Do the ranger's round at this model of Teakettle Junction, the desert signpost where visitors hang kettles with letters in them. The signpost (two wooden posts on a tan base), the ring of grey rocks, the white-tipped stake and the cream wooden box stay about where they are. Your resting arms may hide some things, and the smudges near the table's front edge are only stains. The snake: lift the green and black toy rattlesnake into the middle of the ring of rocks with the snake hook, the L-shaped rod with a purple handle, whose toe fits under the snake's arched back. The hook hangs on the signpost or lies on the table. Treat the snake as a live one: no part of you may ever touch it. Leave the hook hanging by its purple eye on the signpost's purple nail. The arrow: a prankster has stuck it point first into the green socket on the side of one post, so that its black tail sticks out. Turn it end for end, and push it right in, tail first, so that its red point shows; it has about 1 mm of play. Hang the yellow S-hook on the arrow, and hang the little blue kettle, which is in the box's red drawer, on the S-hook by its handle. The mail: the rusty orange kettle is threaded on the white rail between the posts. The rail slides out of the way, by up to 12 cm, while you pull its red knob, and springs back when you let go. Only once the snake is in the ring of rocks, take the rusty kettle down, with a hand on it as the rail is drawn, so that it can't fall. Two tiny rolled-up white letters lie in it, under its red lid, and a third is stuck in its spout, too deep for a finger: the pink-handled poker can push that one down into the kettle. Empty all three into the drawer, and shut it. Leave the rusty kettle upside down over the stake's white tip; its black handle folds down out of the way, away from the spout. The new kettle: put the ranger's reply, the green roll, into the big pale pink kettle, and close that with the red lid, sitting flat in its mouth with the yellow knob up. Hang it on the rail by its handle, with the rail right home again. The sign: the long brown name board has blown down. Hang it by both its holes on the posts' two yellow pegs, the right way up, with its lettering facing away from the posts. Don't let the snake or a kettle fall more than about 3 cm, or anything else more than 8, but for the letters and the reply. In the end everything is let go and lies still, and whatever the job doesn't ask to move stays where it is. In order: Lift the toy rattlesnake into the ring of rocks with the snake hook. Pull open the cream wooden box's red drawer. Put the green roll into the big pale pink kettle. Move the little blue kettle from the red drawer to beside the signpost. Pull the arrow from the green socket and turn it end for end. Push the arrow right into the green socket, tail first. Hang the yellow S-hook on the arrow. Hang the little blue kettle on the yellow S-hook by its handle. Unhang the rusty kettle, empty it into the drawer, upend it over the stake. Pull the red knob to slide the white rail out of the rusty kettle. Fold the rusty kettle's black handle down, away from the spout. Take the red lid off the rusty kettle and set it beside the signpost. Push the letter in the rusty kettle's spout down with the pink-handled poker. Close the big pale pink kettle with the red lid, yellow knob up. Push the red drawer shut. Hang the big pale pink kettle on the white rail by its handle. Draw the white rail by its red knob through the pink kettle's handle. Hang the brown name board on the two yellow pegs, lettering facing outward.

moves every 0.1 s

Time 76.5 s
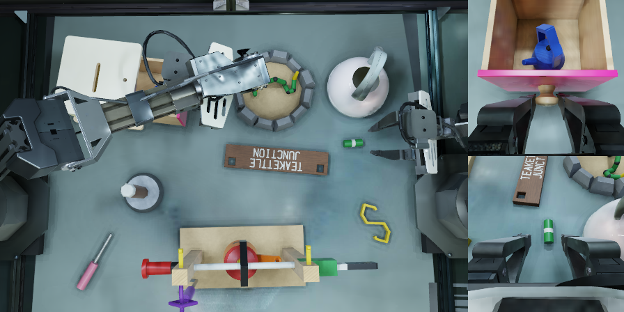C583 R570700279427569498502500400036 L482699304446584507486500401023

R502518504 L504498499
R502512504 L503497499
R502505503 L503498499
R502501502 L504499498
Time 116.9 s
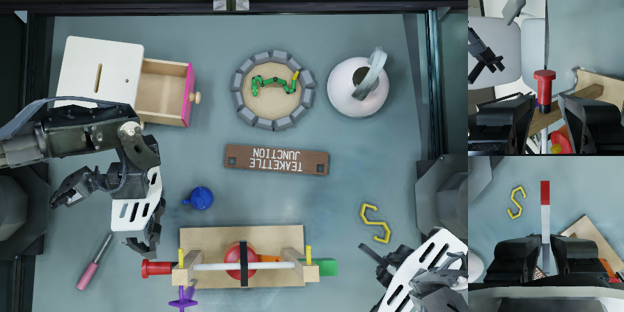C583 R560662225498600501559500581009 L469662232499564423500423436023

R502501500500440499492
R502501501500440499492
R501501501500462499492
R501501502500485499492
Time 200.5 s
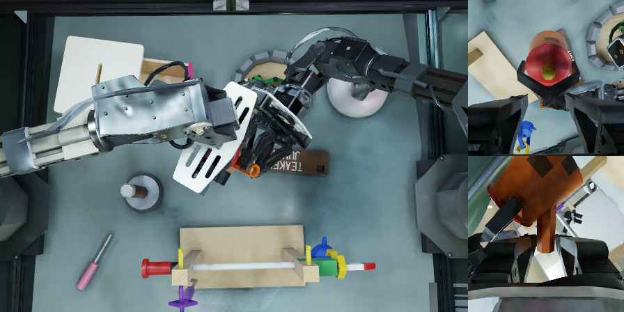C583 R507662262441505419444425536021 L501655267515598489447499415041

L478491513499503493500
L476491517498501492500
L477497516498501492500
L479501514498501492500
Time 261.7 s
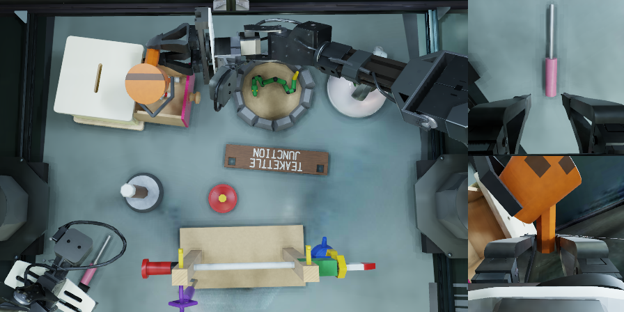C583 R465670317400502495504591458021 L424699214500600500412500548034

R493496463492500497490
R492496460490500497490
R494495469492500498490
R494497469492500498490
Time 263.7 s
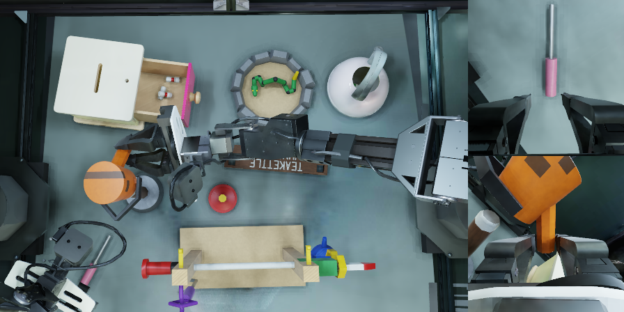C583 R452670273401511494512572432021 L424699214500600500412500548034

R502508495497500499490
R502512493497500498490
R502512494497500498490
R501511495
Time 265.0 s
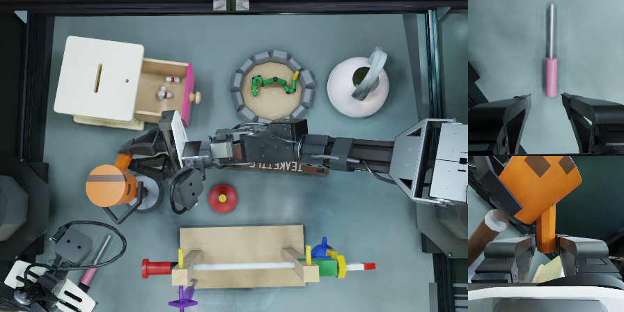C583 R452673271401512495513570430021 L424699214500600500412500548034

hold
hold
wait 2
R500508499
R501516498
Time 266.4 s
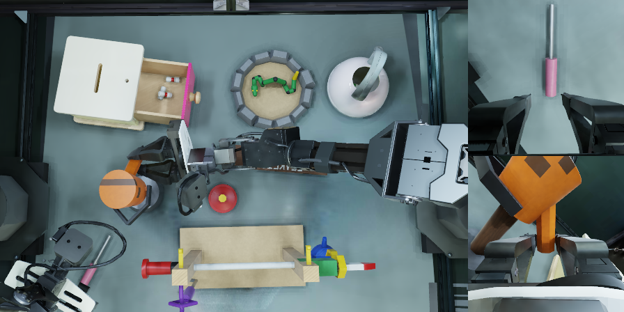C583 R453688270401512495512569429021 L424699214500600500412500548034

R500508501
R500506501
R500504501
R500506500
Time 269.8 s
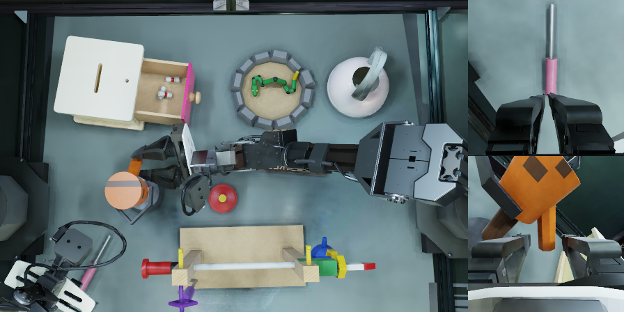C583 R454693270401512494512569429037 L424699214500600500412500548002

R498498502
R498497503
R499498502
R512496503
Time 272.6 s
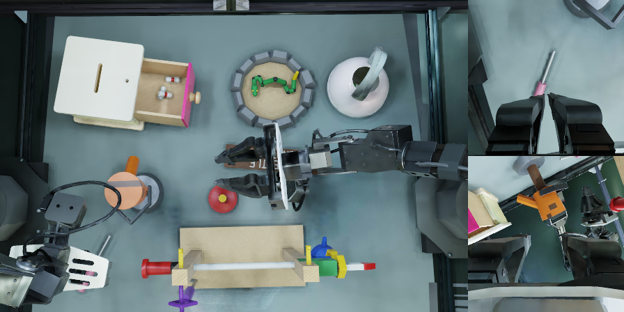C583 R493673264403523490500538593037 L433684227498600501401498515002

R502507504547490503500 L520473520500484498500
R502507504538491502500 L517476518500486498500
R502508505540491503500 L517476521500485499500
R501507505548489504500 L519475524501483498500
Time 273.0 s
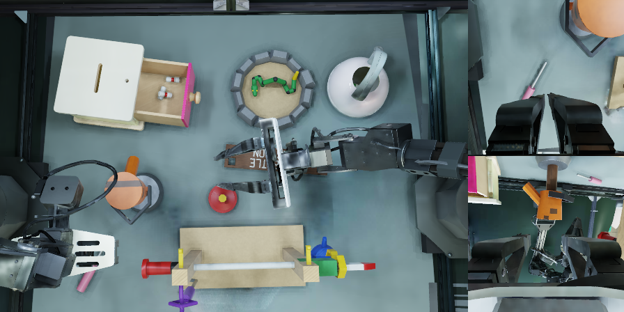C583 R494673264403523490486485598037 L439677234499600501400499498002

R501506504539491503500 L516479520501486498500
R500505504541491503500 L517481523501485498500
R500505505549489505500 L520481526501483499500
R499504505539492504500 L516486523500485500500
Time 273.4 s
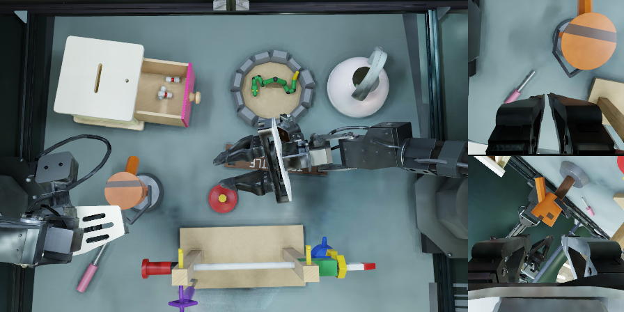C583 R494674264403524490477437574037 L444671242499600501402499479002

R499503505541491504500 L517487526500485500500
R499503505550489505500 L519486528501483499500
R499503505539491503500 L516489522501486499500
R498501505540491504500 L516490526501485499500
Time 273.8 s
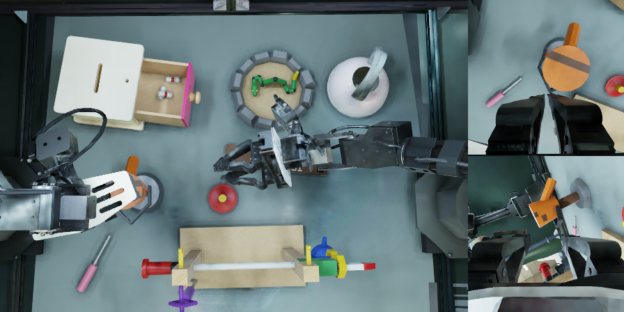C583 R494675263404525490473409530037 L450668250498600502408499462002

R498499506550488506500 L519491530501483499500
R498499506540491505500 L515492526500486499500
R498498507541491505500 L516494529500485499500
R497497506550489506500 L518496531501483500500
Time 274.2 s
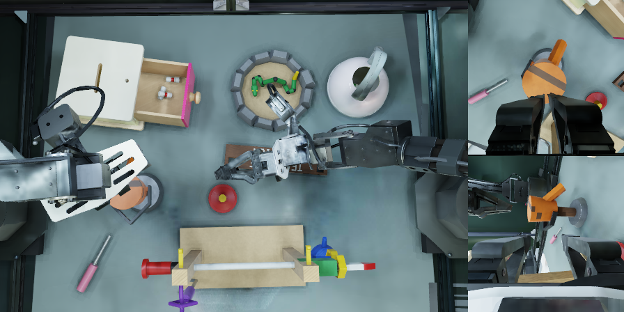C583 R494676264404526489478406475037 L455666259497600501416499446002

R497496505539491505500 L515496525501486499500
R497496505541491505500 L515498528501485499500
R497496505549488507500 L517500532501483500500
R497495505539491506500 L515500526500486500500
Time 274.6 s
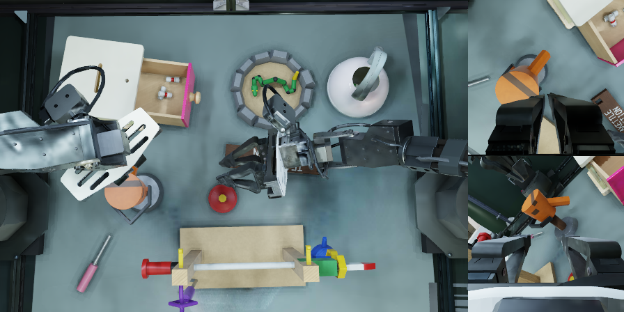C583 R495676264404526490487428432037 L459667267496600501426498433002

R497495504540490506500 L515500529501485499500
R497495504549488507500 L517501532501483499500
R497496503539491505500 L514501526501487499500
R505508499523494503500 L514501530501486499500
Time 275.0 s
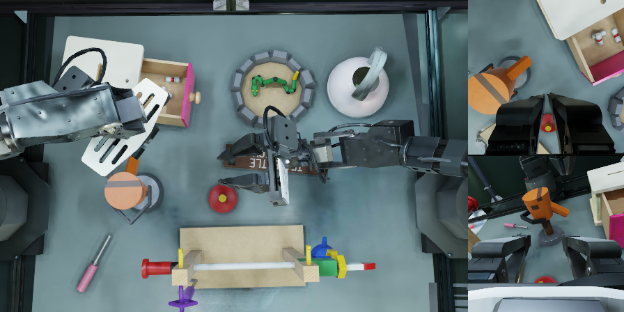C583 R495676265404525490502473404037 L464669278495600500441497419002

R513519494512495502500 L517502533501483498500
R514521494507496501500 L514501527501486498500
R516529493507495500500 L513501526501487498500
R519534492510494500500 L514500525501487498500
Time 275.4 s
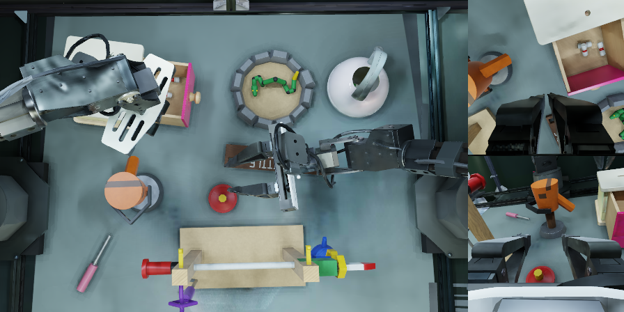C583 R499682261404524486510484402037 L469672286494600500455497411002

R522540491512493500500 L516501527501486498500
R517529496508496499500 L511499521501490499500
R514528497506497499500 L510499520501491499500
R512530496506498499500 L510498518501491498500
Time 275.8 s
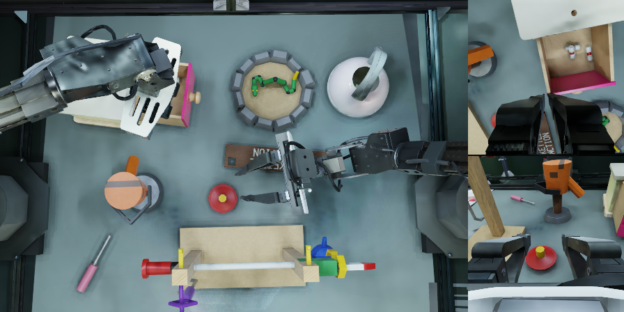C583 R504691258405525482517494402037 L473674293494600499467497406002

R512532495506497499500 L510498519501490498500
R511528495505497499500 L508497518501491498500
R510524496504498499500 L507496515501493498500
R504519496 L506496512501494498500
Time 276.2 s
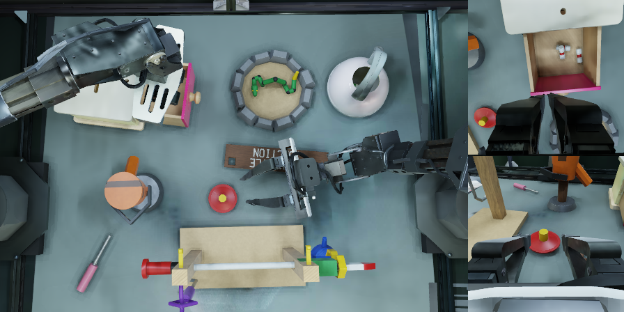C583 R506698256405525481520500402037 L475675298495600499476498403002

R499515497 L506495510501495498500
R496511496 L505494509501495498500
R494509497 L505494508501496498500
R493509498 L505494508501496498500
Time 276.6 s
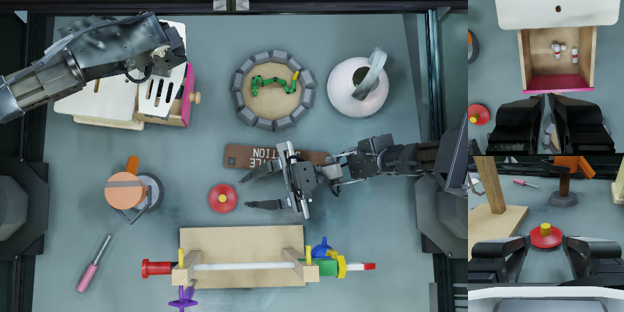C583 R505701255405526481519499402037 L477676301495600499480498402002

R493508499 L505495508501496498500
R494507498 L504494507501496498500
R496505499 L503493505501497498500
R498504500 L502492504
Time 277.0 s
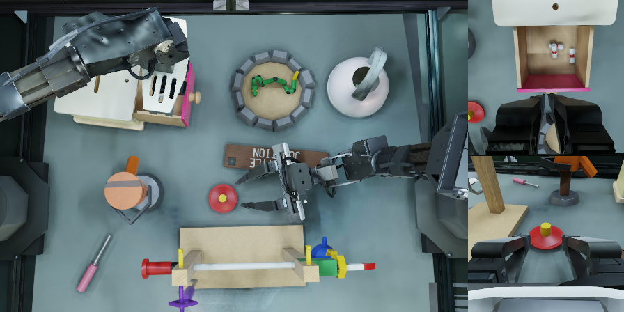C583 R503702255405526481519499402037 L477676302495600499483498401002

R499503501 L502493503
R499504500 L501493502
R499503500 L501493502
R499503500 L501493502
R499503500 L501493503
R499503501 L501492502
R499503500 L501493502
R499502501 L501493501
R499503500 L501493502
R499503500 L501493502
R499502500 L501493502
R499503500 L501493502
R499502500 L501493502
R499503500 L501494501
R499502500 L501494501
R500503500 L500494501
R493504499 L515494499
R487505497 L531494496
R489506497 L527497496
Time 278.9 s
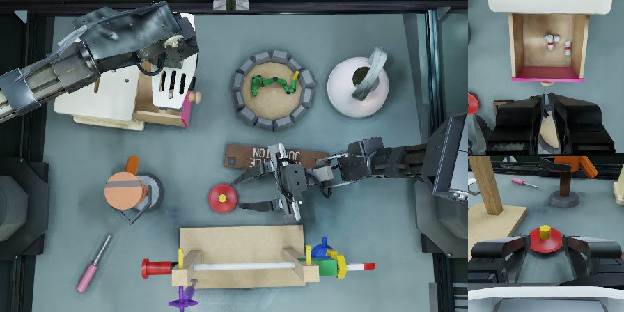C583 R501703254405525481519500402037 L483675303496600499486499401002

R490506497 L525510492
R489506498 L525521493
R488506498 L526528494
R489506498 L519531494
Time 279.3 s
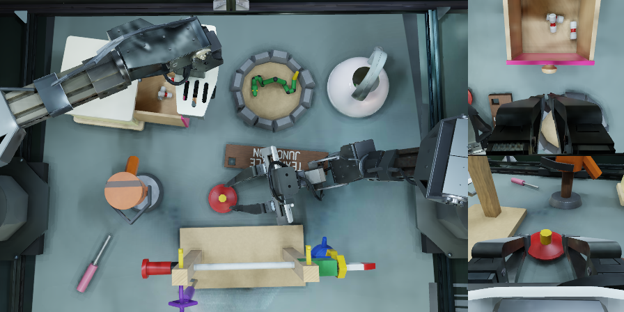C583 R497704253405526481520500402037 L490683302495600499485498401002

R491506499 L512530496
R493506498 L506527497
R495506499 L501525496
R496505500 L499519496
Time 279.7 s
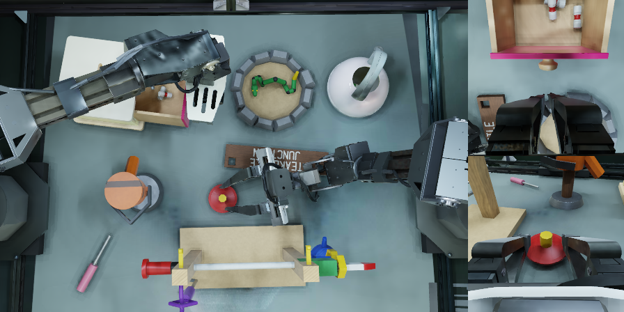C583 R495705253405526481520500402037 L493691302497600500485499401002

R497504500 L498515496
R498503500 L498513496
R499503500 L498512496
R499502500 L498511496
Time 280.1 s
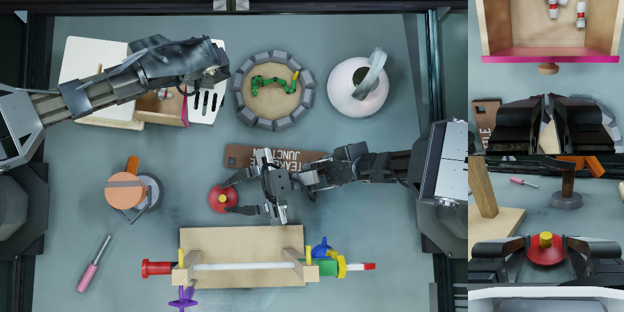C583 R495705253405526481520500402037 L492696302497600500485499401002

R499503500 L498510496
R499503501 L498510495
R499503500 L498509497
R499502501 L498507496
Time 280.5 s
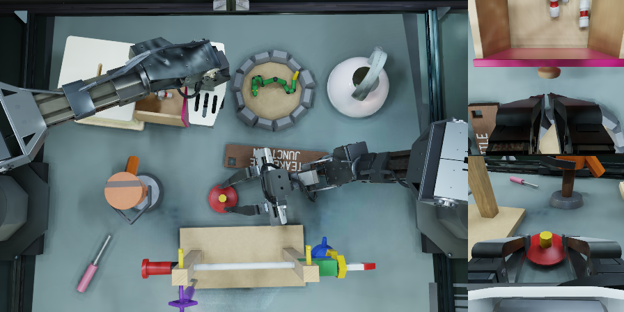C583 R495705253405526481519500402037 L492699301497600500485499401002

L498504496
R500502501 L498502496
L498502496
L498501496
R500502501 L498501497
R500502501 L498502496
L498501496
L499500497
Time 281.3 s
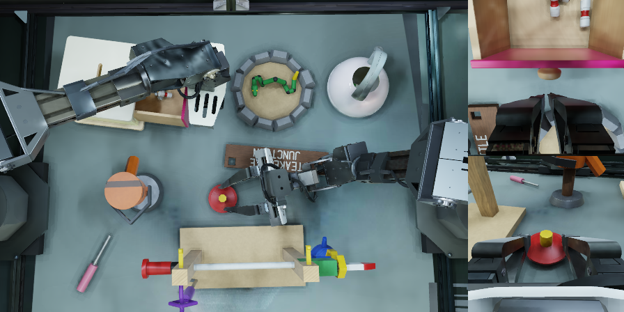C583 R495706253405526481520500402037 L492700301497600500485499401002

L498500497
L499500496
L498501497
L498501496
L498501497
R499500500500500500463 L491499498
R498500500500500500463 L485497499
R498500500500500500476 L478494501500501503500
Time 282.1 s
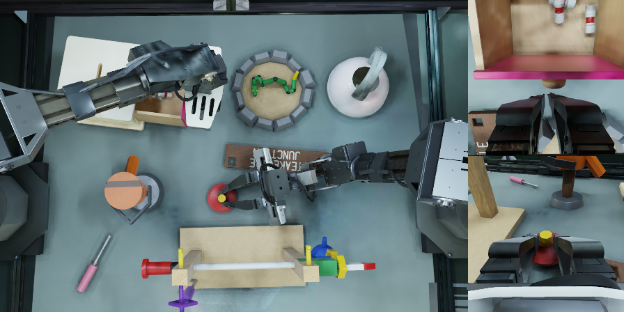C583 R494705253405526481520500402016 L490702301495600499485498401002

R500501501500500499485 L475489504501501505500
R500501500499500499485 L467489505502501509500
R501501500499500499485 L461491505503501511500
R502486500 L459492506503500512500
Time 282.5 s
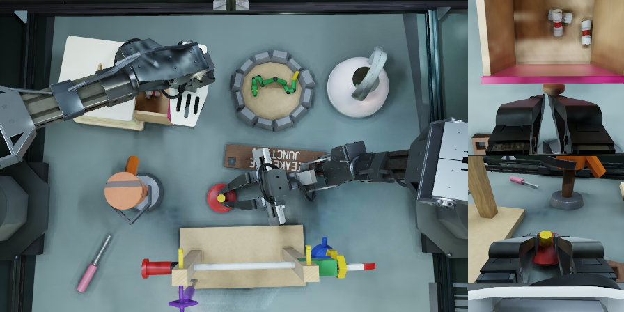C583 R494705253406526481520500402016 L480700302484599501484498401002

R504471500 L460492507503500512500
R503472501 L472493505502500508500
R517480507499503500490 L481493504501500505500
R530488513498504498490 L484494503501500503500
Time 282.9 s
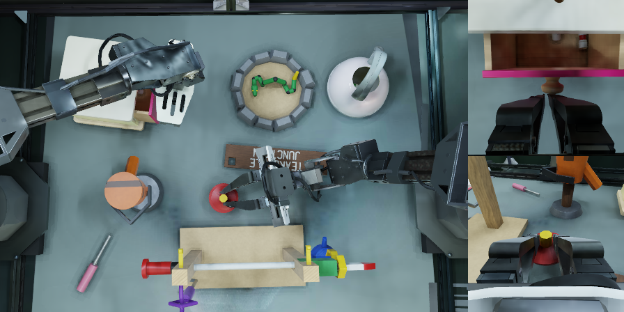C583 R497698253406527481520500402016 L472700304475597502485498401002

R538486518498505498490 L484494502501500504500
R528489515498504498490 L487494502
R528490513498504499490 L488494502
R534492512498503498490 L486494502501500502500
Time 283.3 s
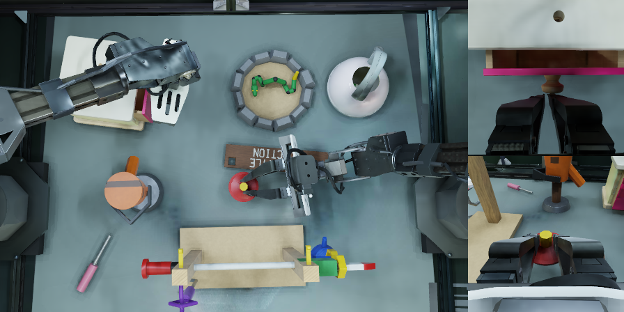C583 R505695258405528485515499401016 L469700304472596502485498401002

R540491515498504498490 L485494502501500503500
R529493513498504499490 L488494502
R530495511498503499490 L487494502501501503500
R534494510498503499490 L486494502501500503500
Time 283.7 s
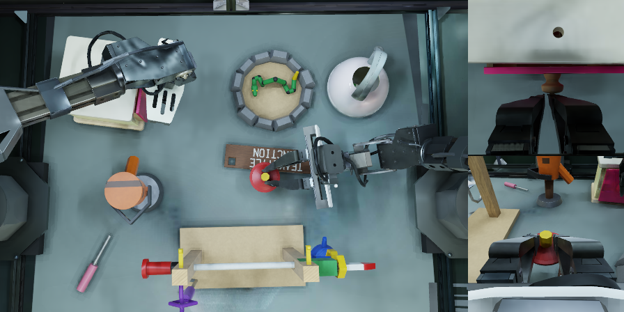C583 R516692262405530488512498401016 L466700305469595503485498401002

R541493515498505499490 L484493502501500503500
R530496511498504499490 L487494502
R530496509498504499490 L491494501
R534496509498504498490 L494494501
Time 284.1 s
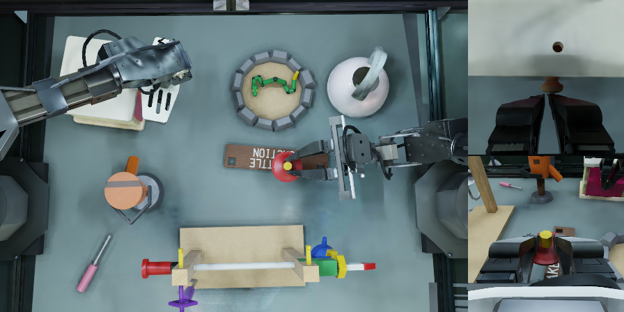C583 R528689267405530493507497400016 L463700305467594503485498401002

R541495513498506499490 L495494501
R530498510498505499490 L495494501
R531499508498505499490 L495494501
R534498507498504499490 L496494501
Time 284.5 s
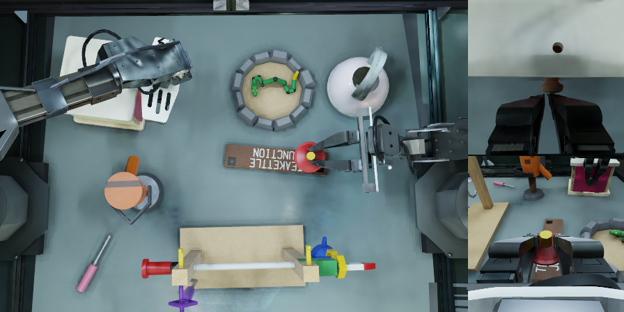C583 R537687271405530497502497400016 L463700305467594503485498401002

R541496513498507499490 L495494500
R529499508498505499490 L496496500
R529500506498505499490 L497497500
R532500505498505499490 L497497501
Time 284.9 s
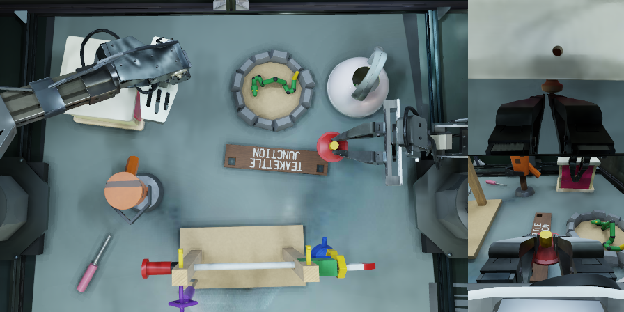C583 R549685276405531504495498400016 L463699305467594503485498401002

R532499509498507500490 L497497500
R534500510498508500490 L497497501
R535500508498508500490 L497497501
R529500507498507500490 L497497501
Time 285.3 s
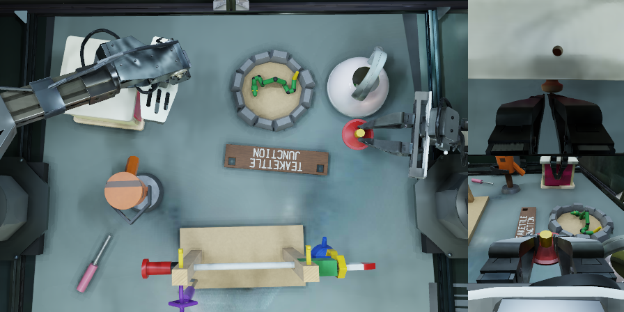C583 R561684282406531515485501401016 L463699305467594503485498401002

R528500509498507501490 L497497500
R529501509497507501490 L497497501
R527500512497508501490 L497498500
R527501517498509502490 L497499500
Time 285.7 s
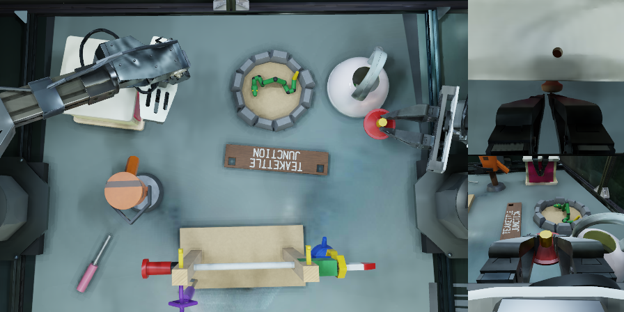C583 R570684286408531523477501403016 L462699305467594504485498401002

R527501521499508502490 L498498500
R530501526499509502490 L498499500
R521501519499507502490 L498498500
R517501516499507503490
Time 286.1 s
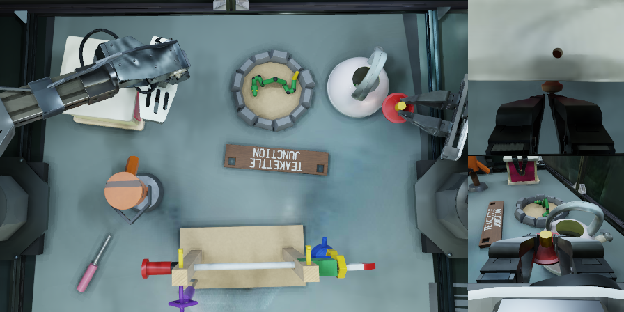C583 R580684294410530532467502406016 L462699305467594504485498401002

R515502515500506503490 L498499500
R516502517500507503490 L498498500
R514501514500507503490 L499498500
R509501510499505502490 L499498500
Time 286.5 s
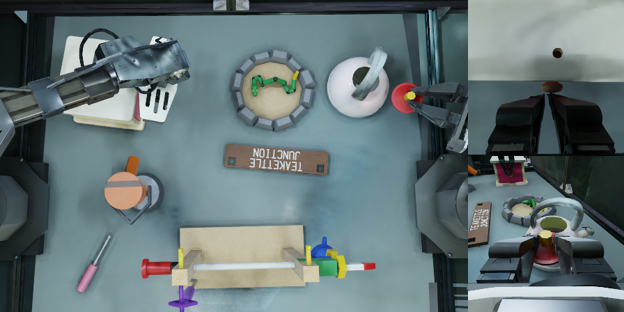C583 R585684299412528539461503408016 L462699305467594504485498401002

R501501506499503502490 L498499500
R495501505 L499498500
R492502504 L498499500
R491502503 L499498500
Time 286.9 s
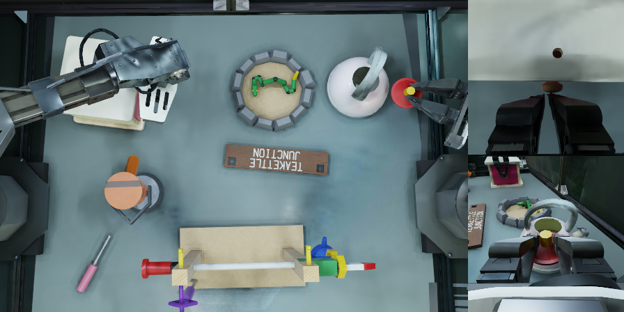C583 R584684301413527540459503409016 L462699305467594504485498401002

R491502503 L499498500
R491502503 L498499500
R493502502 L499498500
R496502500 L498499500
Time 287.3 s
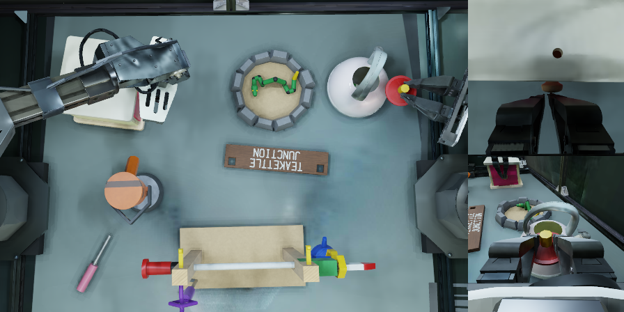C583 R582684302412527540459503409016 L462699305467594504485498401002

R498502499
R499502499
R499502499
R499502499
R499502499
R499502499
R499502499
R499502499
R499501499
R499501499
R499501499
R499502499
R493502501497500501490 L498500501
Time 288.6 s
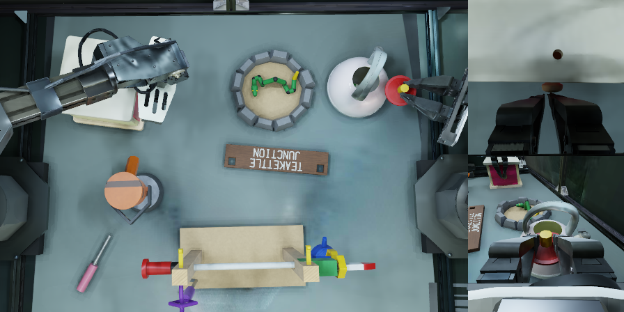C583 R582685302413527541459503409016 L462698305467594504485498401002

R488502503497500501490 L496499501
R483502504496500501490 L496500502
R483503506496500502490 L497500502
R483503507497500501490 L498500502
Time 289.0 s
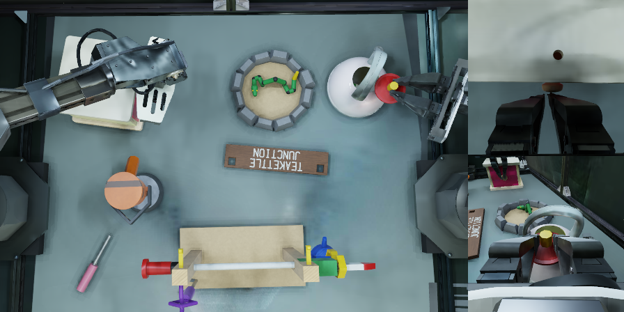C583 R577685303412527539459500409016 L461698305467594504484498401002

R484503508 L498500502
R485504509 L498500502
R487504509 L498501502
R491503506 L498501502
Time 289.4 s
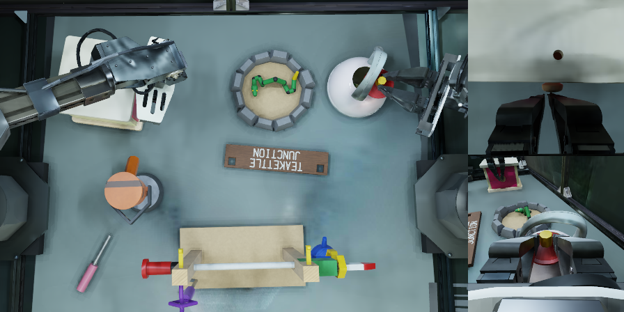C583 R572686306412527539459499409016 L461698305467594504484498401002

R492503505 L498501502
R493503504 L498501502
R493503505 L498501502
R495502503 L499501502
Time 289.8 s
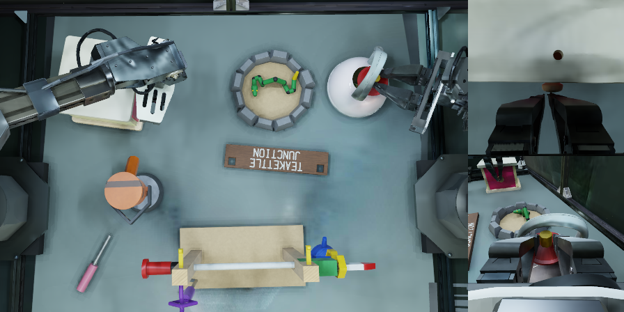C583 R569687308412527539459498409016 L461698305467594504484499401002

R494502503 L498500502
R494502504 L498500502
R494501504 L498501502
R496501503 L498501502
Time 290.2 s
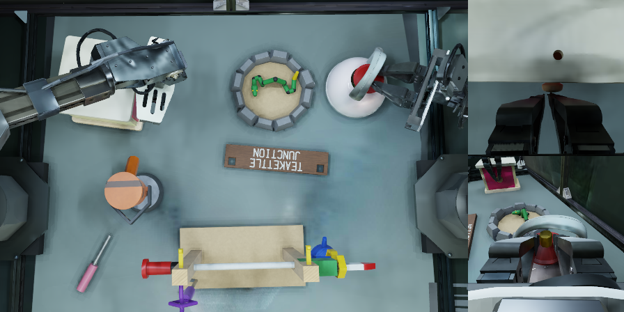C583 R568687309412527539459498409016 L461698305467594504484499401002

R498501501 L498500502
L498501502
hold
hold
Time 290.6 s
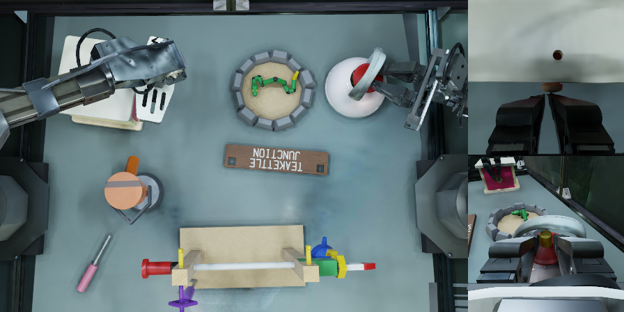C583 R567687310412527539459498409016 L461698305467594504484499401002

R499502500 L509497500500500501540
R499503500 L518492499501500501540
R498502501 L523488489496498498527
R496501500 L525486477490497495508
